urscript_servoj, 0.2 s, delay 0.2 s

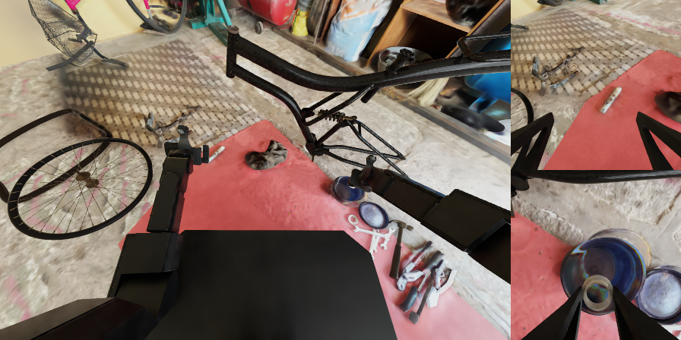R joints -23 42 53 -66 -78 -34 33, 522 -409 119, 30 -10 -95, -39 -92 -2, 35. L joints 6 -8 1 86 -1 -1 -33, 611 275 264, 85 10 -51, 2 -99 -16, 99. Torso joints 327. Base. Camera 219 26 770, 49 0 -87, 0 -100 0
servoj([-0.4051, 0.7410, 0.9287, -1.1561, -1.3655, -0.5853, 0.5711]) # right
rq_move(165) # right
servoj([0.1038, -0.1401, 0.0185, 1.5028, -0.0184, -0.0124, -0.5842]) # left
rq_move(2) # left
set_torso([0.327])
set_base([0.000, 0.000, 0.0000])

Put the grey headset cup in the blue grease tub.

servoj([-0.3938, 0.7452, 0.9237, -1.1499, -1.3685, -0.5836, 0.5719]) # right
rq_move(209) # right
